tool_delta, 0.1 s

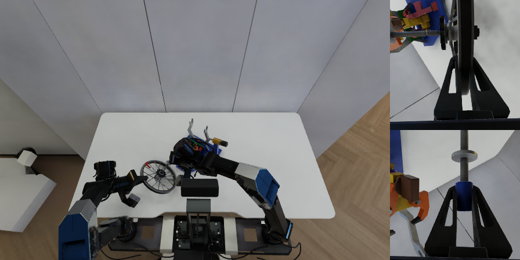R -101 780 397, -59 67 45, -79 -58 -17, 17. L -227 847 326, 67 62 42, -53 79 -31, 12. Camera 951, -1 82 57, 100 1 0

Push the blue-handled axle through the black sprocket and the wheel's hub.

R498501498500500501483 L500500500500500500488
